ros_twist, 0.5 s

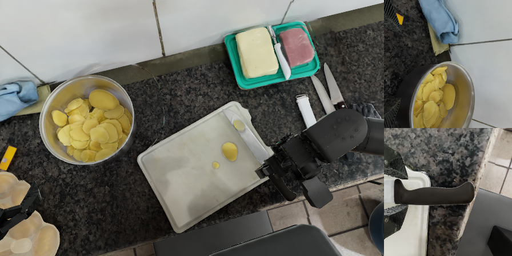R 234 -187 47, 1 1 -100, -33 94 1, 42. L 367 453 177, 73 -29 -61, -37 -93 0, 95. Camera 205 54 958, 21 -5 -98, -25 -97 0

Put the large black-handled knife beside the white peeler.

right_twist: {linear: {x: 0.007, y: -0.175, z: -0.047}, angular: {x: 0.01, y: 0.00, z: -0.59}}
right_gripper: {position: 0.028}
left_twist: {linear: {x: 0.000, y: 0.000, z: 0.000}, angular: {x: 0.00, y: 0.00, z: 0.00}}
left_gripper: {position: 0.095}
